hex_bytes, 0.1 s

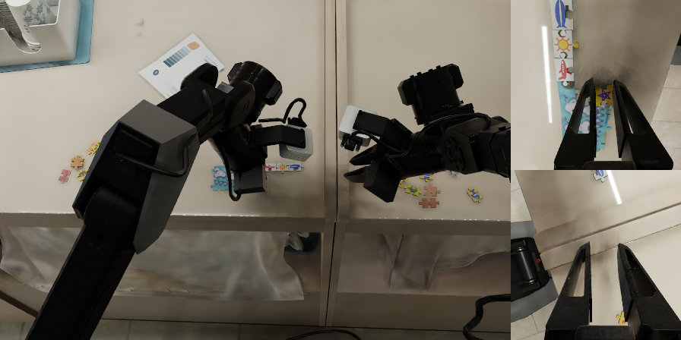R 80 807 397, -60 77 24, 37 0 93, 19. L -61 845 400, 19 98 -1, 2 -2 -100, 12. Camera 862, -8 89 44, 100 8 0

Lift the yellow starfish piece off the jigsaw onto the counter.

800800800800800800C7F7FF80880B800800800EAE
